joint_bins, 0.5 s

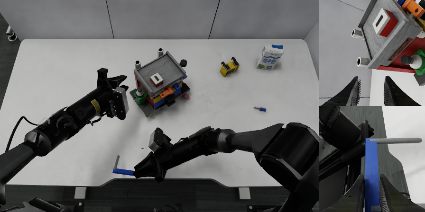R joints 46 110 -44 -78 -57 71, 124 80 107, -31 87 -38, 77 -1 -64, 15. L joints -21 79 -37 40 -17 41, 357 129 209, 76 -48 -44, -53 -7 -84, 26. Camera -14 16 840, 43 1 -90, 2 -100 0

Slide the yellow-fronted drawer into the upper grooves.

107 86 169 151 139 111 0 129 126 139 166 98 125 67
